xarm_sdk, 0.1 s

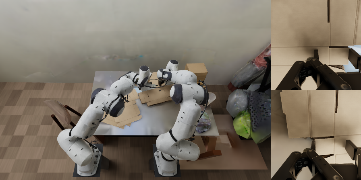R 652 -343 38, -3 10 -99, -27 96 10, 61. L 597 -157 36, 2 -9 -100, -26 96 -10, 60. Camera -142 -31 1247, 52 -2 -86, 0 -100 2
right.set_servo_cartesian([652.2, -342.5, 37.7, 174.1, -0.3, -163.9])
right.set_gripper_position(588)
left.set_servo_cartesian([596.6, -157.3, 36.1, -174.5, -0.6, -164.6])
left.set_gripper_position(579)

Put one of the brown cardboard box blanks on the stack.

right.set_servo_cartesian([650.7, -338.6, 34.8, 173.9, -0.4, -163.9])
right.set_gripper_position(580)
left.set_servo_cartesian([599.2, -159.0, 35.5, -173.9, -0.2, -164.6])
left.set_gripper_position(580)
